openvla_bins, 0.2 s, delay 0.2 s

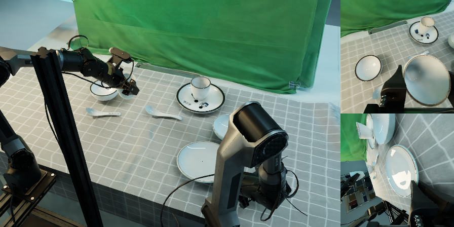R 156 195 980, -40 3 91, 35 93 12, 8. L -144 -92 1124, 43 25 87, 74 45 -50, 69. Camera 838, 0 -74 -67

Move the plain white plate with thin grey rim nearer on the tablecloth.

128 128 128 128 128 128 0 128 128 128 128 128 128 129
